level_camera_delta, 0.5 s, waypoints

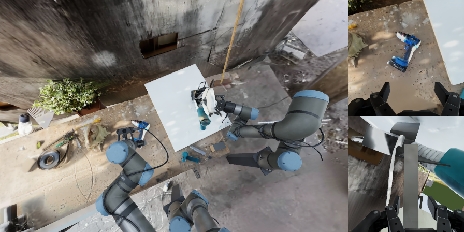R 234 866 366, -93 13 33, -24 44 -86, 58. L -238 793 75, -9 97 22, 98 5 17, 88. Camera 1093, -1 96 29, 100 1 0

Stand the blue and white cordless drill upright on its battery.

R510499497500500500499 L494523520495506500500
